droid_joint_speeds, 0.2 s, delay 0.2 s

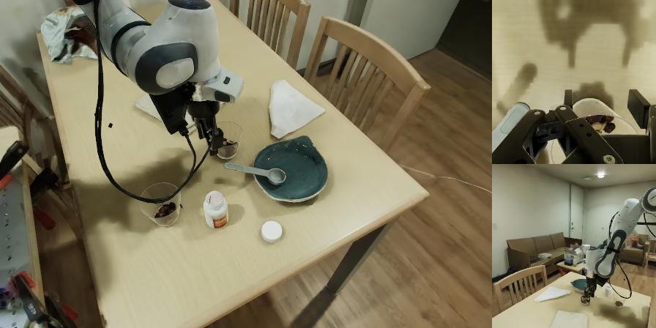R joints 4 37 4 -126 -6 162 13, 533 76 52, 0 1 -100, 0 100 1, 59. Camera 356 -429 620, 31 55 -78, 87 -49 0

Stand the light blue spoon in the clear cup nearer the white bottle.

[-0.01, -0.05, -0.20, 0.16, 0.27, -0.21, 0.51, 0.35]
